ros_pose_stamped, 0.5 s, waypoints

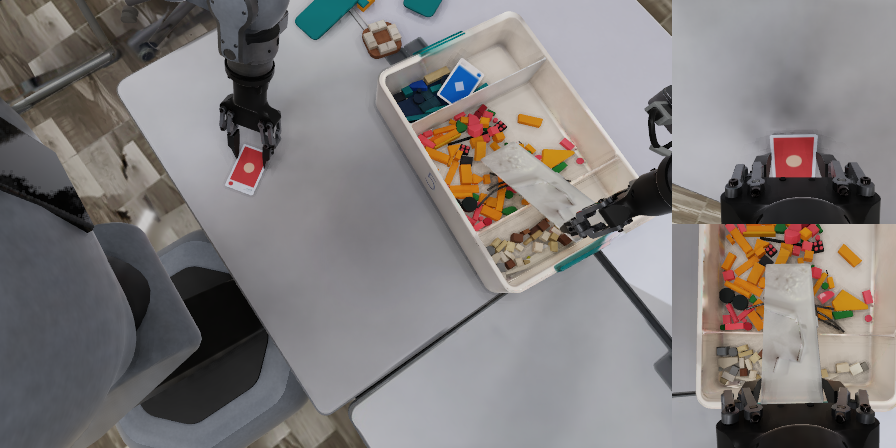R 575 -218 131, 0 7 -100, 100 -7 0, 68. L 238 167 13, -33 -24 -91, 59 -81 0, 51. Camera 200 -158 722, 13 20 -97, 84 -55 0
right_pose: {position: {x: 0.5753, y: -0.2180, z: 0.1309}, orientation: {x: -0.732, y: -0.680, z: -0.025, w: 0.024}}
right_gripper: {position: 0.0680}
left_pose: {position: {x: 0.2376, y: 0.1670, z: 0.0125}, orientation: {x: 0.930, y: 0.302, z: -0.197, w: 0.063}}
left_gripper: {position: 0.0512}

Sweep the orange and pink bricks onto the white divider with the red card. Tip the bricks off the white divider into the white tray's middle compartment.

right_pose: {position: {x: 0.5391, y: -0.2364, z: 0.1209}, orientation: {x: -0.720, y: -0.672, z: -0.126, w: 0.117}}
right_gripper: {position: 0.0582}
left_pose: {position: {x: 0.2372, y: 0.1687, z: 0.0321}, orientation: {x: 0.930, y: 0.302, z: -0.197, w: 0.063}}
left_gripper: {position: 0.0657}
